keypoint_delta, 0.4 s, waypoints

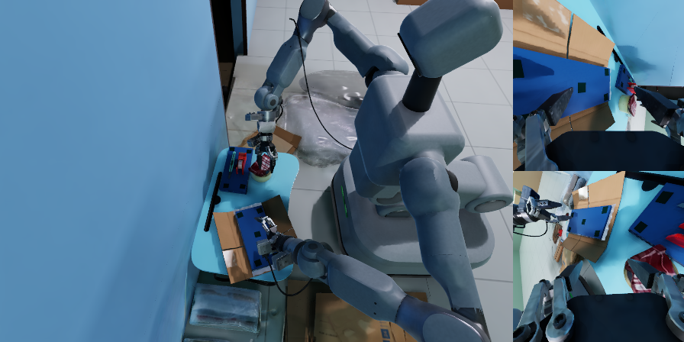R 40 957 641, 0 74 -67, -55 56 62, 85. L 4 984 384, -55 62 55, -20 -74 64, 101. Camera 1082, 0 83 55, 100 0 0

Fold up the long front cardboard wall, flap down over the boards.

R535554442447440464506501484 L500500500499497503501503497
